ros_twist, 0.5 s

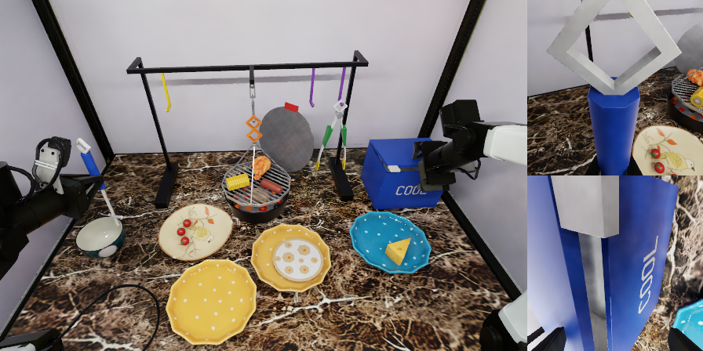R 421 -401 152, 58 2 -82, -82 1 -58, 79. L 309 367 250, 91 -35 -24, -36 -93 0, 18. Camera -173 13 659, 76 -1 -65, -2 -100 -2

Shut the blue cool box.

right_twist: {linear: {x: -0.001, y: 0.000, z: -0.016}, angular: {x: 0.00, y: 0.02, z: 0.00}}
right_gripper: {position: 0.079}
left_twist: {linear: {x: 0.000, y: 0.000, z: 0.000}, angular: {x: 0.00, y: 0.00, z: 0.00}}
left_gripper: {position: 0.011}
